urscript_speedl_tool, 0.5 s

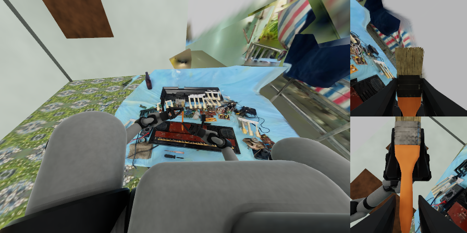R 52 466 385, -89 -29 36, 0 77 64, 30. L 39 412 453, 93 -22 28, 1 -78 -63, 34. Base. Camera 662, 0 72 69, 100 0 0

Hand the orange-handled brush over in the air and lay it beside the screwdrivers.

speedl(in_tool([0.009, 0.001, -0.029, 0.01, 0.01, -0.02]), a=5) # right
rq_move(165) # right
speedl(in_tool([0.000, 0.001, 0.002, 0.00, 0.00, 0.00]), a=5) # left
rq_move(255) # left
set_base([0.000, 0.000, 0.000])
